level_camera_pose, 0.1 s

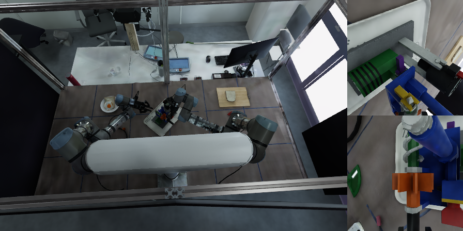R -35 1450 647, -30 89 -35, 55 46 70, 31. L -214 1449 734, 84 53 -7, 47 -67 57, 24. Camera 1651, 0 91 42, 100 0 0
R491862412470589465555546570031 L446862434584553493547433557024

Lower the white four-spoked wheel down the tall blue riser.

R492861412470589466555546570032 L445862433584553493547433557024
